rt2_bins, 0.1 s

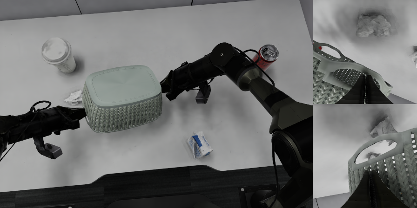R 344 -37 127, -3 71 -70, -78 42 46, 0. L 284 182 159, 33 -64 -69, 39 76 -52, 0. Camera 99 -2 859, 26 -2 -96, -9 -100 0

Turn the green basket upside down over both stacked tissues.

0 128 127 127 128 127 128 255 128 128 128 128 127 127 255
